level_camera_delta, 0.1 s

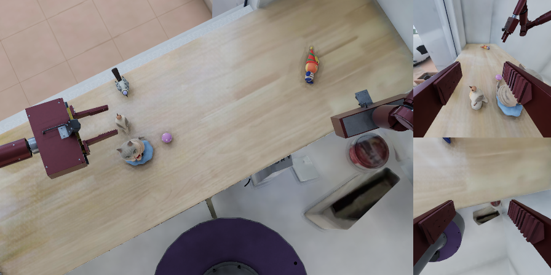R 366 958 250, 8 96 28, 94 -16 29, 71. L -229 920 223, 91 18 38, 39 -2 -92, 55. Camera 1044, 0 98 20, 100 0 0

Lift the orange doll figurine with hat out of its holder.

R458498544517525505499 L551465514501506507499
